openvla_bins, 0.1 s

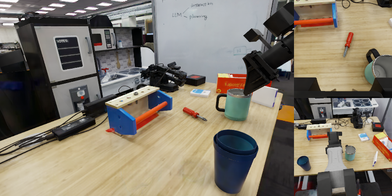R 329 -22 516, -50 53 69, 68 -25 69, 31. Camera 342, -5 -93 -36

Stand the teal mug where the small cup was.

131 127 132 129 132 128 105
